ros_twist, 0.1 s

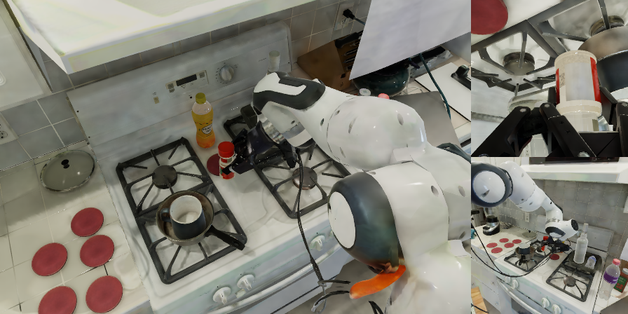R 594 175 146, 0 71 -70, -98 14 13, 45. Camera -4 260 959, 60 -11 -79, -18 -98 0

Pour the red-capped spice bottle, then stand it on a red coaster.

twist: {linear: {x: -0.076, y: 0.065, z: 0.070}, angular: {x: -0.10, y: 0.61, z: -0.43}}
gripper: {position: 0.005}
